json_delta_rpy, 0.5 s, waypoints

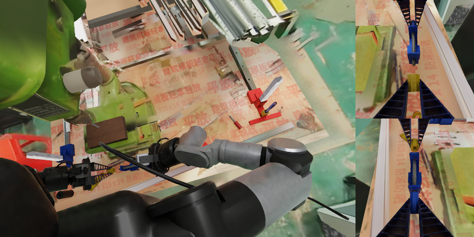R 190 -49 54, 7 76 -64, 100 -9 0, 16. L 209 104 54, -10 -79 -60, -99 12 0, 21. Camera 74 -247 843, 31 1 -95, -31 -94 -11

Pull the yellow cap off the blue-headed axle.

{"right": {"position": {"x": 0.3, "y": -0.4, "z": 0.1}, "rotation": {"roll": -0.1, "pitch": -0.1, "yaw": -0.1}, "grip": 0.00}, "left": {"position": {"x": 1.2, "y": 3.6, "z": -7.9}, "rotation": {"roll": 1.1, "pitch": 0.1, "yaw": 0.2}, "grip": 0.00}}
